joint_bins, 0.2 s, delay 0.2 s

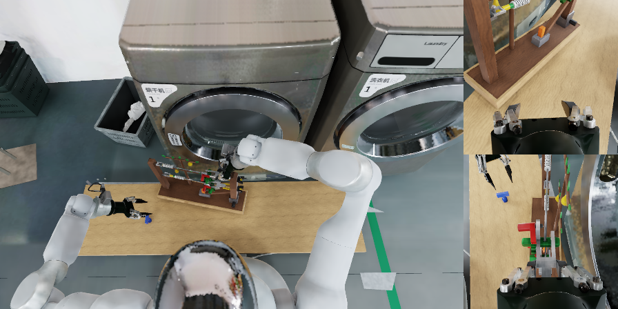R joints 60 71 -111 91 94 -21 -26, 510 31 427, 8 46 -88, 98 -19 -1, 30. L joints 43 -25 4 -68 -30 5 67, 433 368 250, 19 -65 -73, -88 -45 17, 68. Camera 41 -41 1491, 47 1 -88, -3 -100 -2

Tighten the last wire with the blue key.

128 128 128 128 128 128 128 0 121 129 136 121 152 125 127 181
